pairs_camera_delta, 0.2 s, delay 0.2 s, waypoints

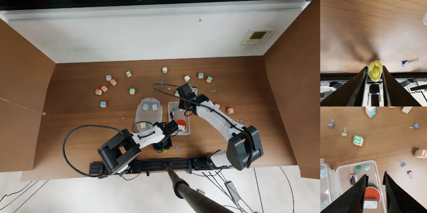R 162 -15 855, 8 -4 100, 98 18 -7, 31. L 27 252 859, 14 64 76, 98 -21 0, 27. Camera 918, 0 -36 -93

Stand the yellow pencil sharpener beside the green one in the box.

R: position x=-1 y=+0 z=+0 rotation rx=+0.1 ry=-0.3 rz=+0.2 grip=-1 | L: position x=-11 y=-65 z=-63 rotation rx=+11.4 ry=+6.3 rz=+0.0 grip=-12
